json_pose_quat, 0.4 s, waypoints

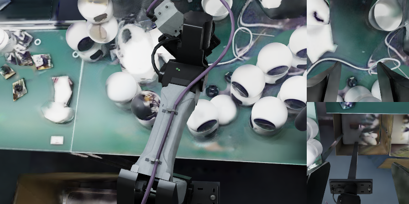R 279 -391 311, 49 -1 -87, -2 -100 0, 87. L 374 291 166, 73 16 -67, 50 -79 36, 51. Camera -2 215 1060, 23 19 -95, 4 -98 -18
{"right": {"position": [0.279, -0.391, 0.311], "rotation": [0.000, 0.968, -0.010, 0.251], "gripper": 0.087}, "left": {"position": [0.374, 0.291, 0.166], "rotation": [0.060, 0.854, 0.320, 0.405], "gripper": 0.051}}

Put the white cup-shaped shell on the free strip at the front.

{"left": {"position": [0.441, 0.243, 0.102], "rotation": [0.094, 0.694, 0.510, 0.498], "gripper": 0.050}}
